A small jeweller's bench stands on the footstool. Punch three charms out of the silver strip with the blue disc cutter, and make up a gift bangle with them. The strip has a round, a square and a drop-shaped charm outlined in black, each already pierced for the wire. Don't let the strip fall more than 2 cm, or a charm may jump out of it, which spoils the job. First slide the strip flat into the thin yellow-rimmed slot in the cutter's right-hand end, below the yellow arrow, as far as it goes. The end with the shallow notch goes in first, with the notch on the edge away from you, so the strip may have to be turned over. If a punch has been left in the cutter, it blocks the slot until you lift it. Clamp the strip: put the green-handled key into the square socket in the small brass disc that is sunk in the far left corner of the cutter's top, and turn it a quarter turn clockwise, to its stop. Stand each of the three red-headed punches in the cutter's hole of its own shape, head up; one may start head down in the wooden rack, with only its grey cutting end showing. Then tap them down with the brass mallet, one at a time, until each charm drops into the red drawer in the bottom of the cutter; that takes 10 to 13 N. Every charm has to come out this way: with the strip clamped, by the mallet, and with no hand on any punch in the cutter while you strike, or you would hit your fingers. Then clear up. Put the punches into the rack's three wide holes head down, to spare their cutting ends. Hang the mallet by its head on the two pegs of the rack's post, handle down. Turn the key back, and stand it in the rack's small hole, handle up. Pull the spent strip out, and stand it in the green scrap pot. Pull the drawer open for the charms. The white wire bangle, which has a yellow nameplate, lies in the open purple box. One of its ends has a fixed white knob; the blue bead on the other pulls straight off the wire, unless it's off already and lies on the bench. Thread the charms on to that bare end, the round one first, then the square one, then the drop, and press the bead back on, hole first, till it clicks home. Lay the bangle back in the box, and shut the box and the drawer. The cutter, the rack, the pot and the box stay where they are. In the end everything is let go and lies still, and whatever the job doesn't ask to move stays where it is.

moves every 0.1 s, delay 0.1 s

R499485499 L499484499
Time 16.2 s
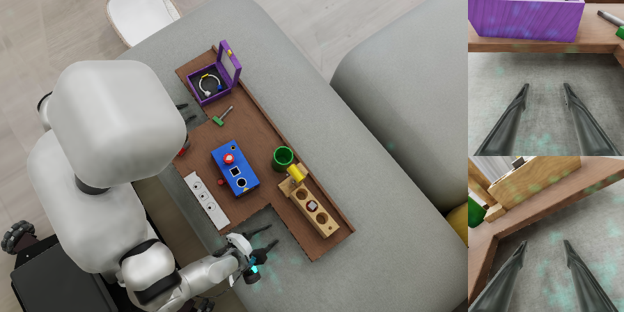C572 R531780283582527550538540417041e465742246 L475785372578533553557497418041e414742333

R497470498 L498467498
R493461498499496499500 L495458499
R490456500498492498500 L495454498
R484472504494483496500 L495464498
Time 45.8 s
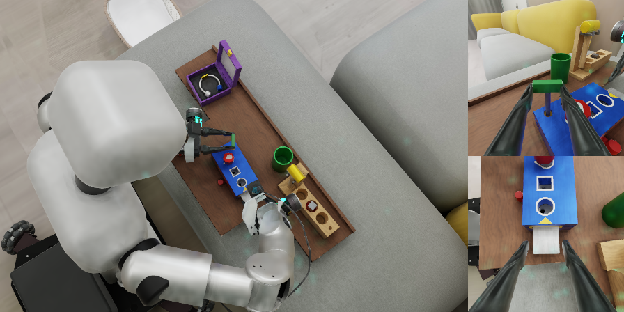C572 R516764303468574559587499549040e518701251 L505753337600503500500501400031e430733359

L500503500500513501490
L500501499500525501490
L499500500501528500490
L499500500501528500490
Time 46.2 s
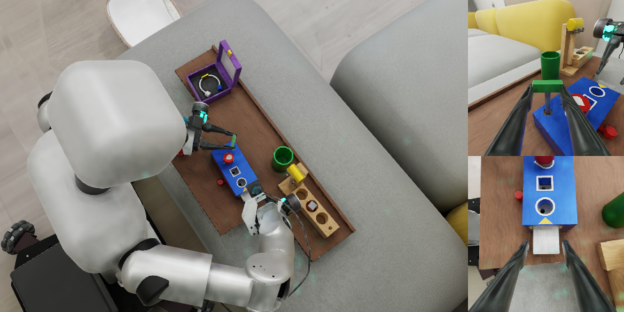C572 R516764303468574559587499549040e518701251 L506754337597503476476500403031e432730362

L500500500501528500490
L500500500501528500490
L501500500501525500490
L501500500501523500490
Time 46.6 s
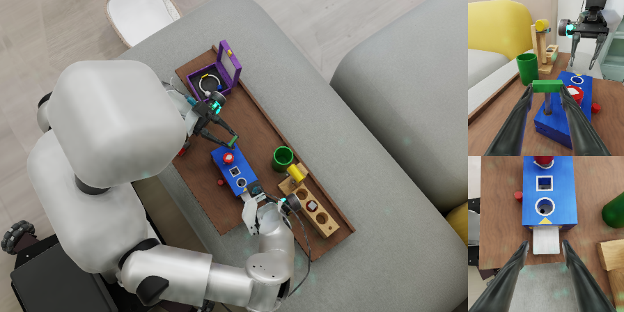C572 R516764303468574559587499549040e518701251 L505754337578503438438501422031e438726364

L501500500501517500490
L501500500501511500490
L501500500501506499490
hold
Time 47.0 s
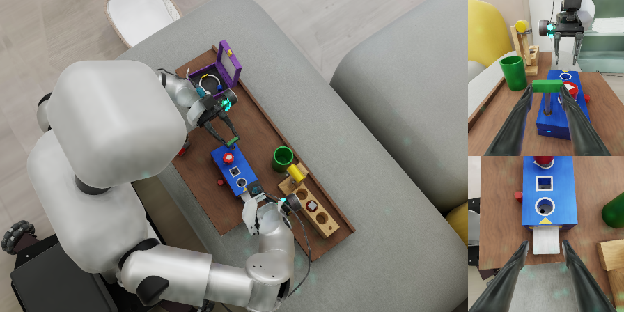C572 R516764303468574559587499549040e518701251 L505754337562503422422501438031e446724362

hold
hold
hold
L501500500500500500514
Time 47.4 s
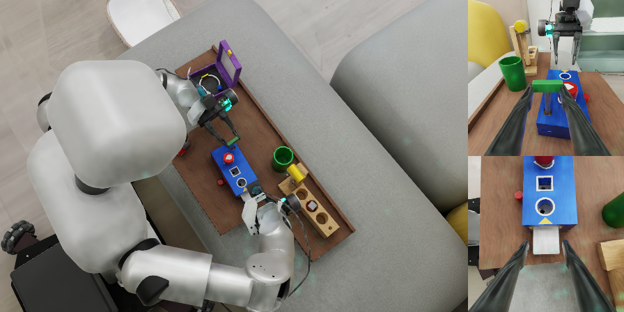C572 R516764303468574559587499549040e518701251 L505754337561503421421501439031e446724361

L501499500500500500511
L500499500500500500508
hold
hold
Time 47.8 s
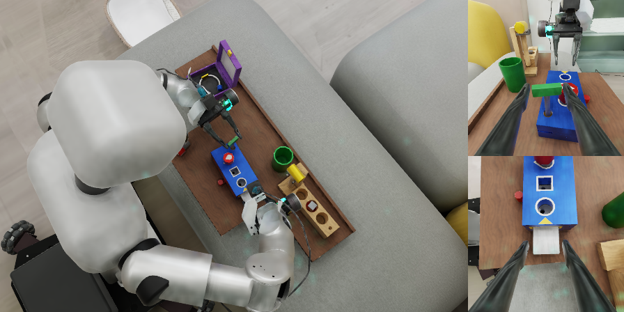C572 R516764303468574559587499549040e518701251 L505753336561503421421501439041e446724362

hold
L496494506
L492487511
L486489510511504500500
L482495506521509500500
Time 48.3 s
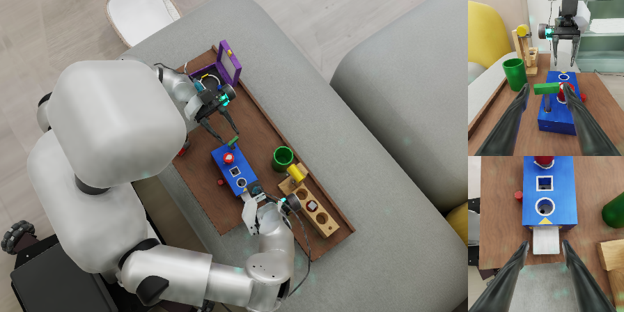C572 R516764303468574559587499549040e518701251 L502751339560506420420503440041e443722365

L482501502525511500500
L483505499526511500500e495476514
L484505498526511500500e497476512
L484505499526512500500
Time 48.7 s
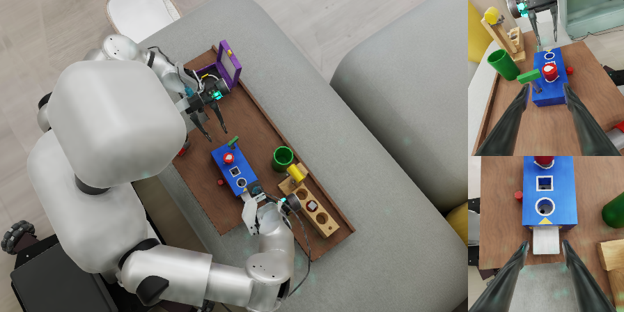C572 R516764303468574559587499549040e518701251 L495752339547537420412522458041e439713372

R496487510497498498500 L484506499525512500500
R493474520494497496500 L484506498526511500500
R491462531493496494500 L484505498526512500500
R489457536491495493500 L484505498526512500500
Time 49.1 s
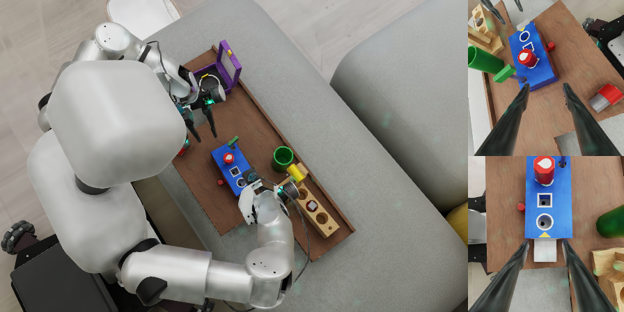C572 R513757309469580552586500551040e518696255 L488755338534567434407533486041e437706375

R486466544489493491500 L484506498526511500500e506483502
R484478550487493490500 L484506498525512501500e510483501
R485494546489494491500 L485504498526513500500
R487505539491494492500 L485505498526512500500
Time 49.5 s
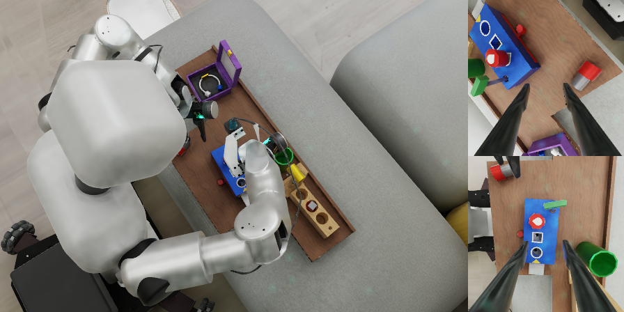C572 R508745327477591534582499558040e516688272 L481758338524589462407532516041e439700376

R491511522494497496500 L484505497525512501500
R495511509 L484505496525513501500e524491491
R500507502 L484505497525513501500e530491487
R500503500 L485504498526513500500
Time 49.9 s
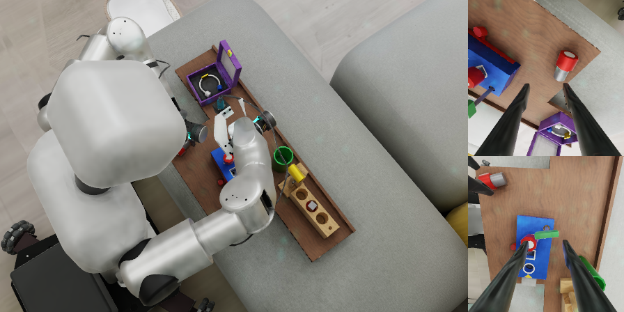C572 R505749336480594527579499561040e511690284 L474761338519598496411519542041e447699373

L486507497524512500500
L486510497521511501500
L492511498511506502500
L497512498503502501500e510504490
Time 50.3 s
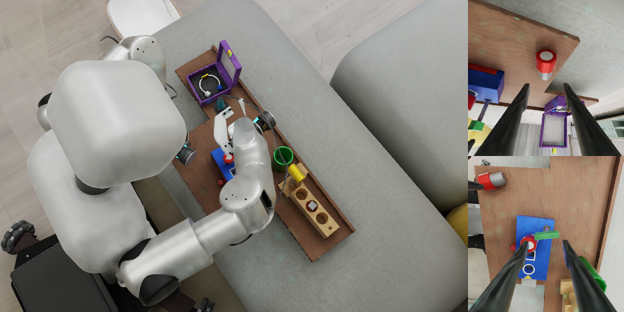C572 R505749336480594527579499561040e511691284 L468764338521594526419502559041e457701366

L500507500e507500494
hold
hold
hold
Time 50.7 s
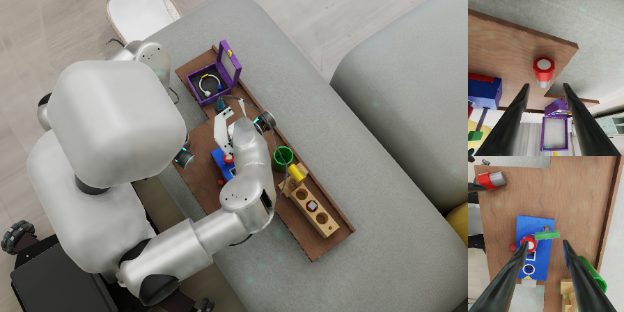C572 R505749336480594527579499561040e511691284 L468767338521594528420500559041e459702364

R500506501500495501500
R500513502500491502500
R499514502499494501500
R498512501499497500500
R498508501
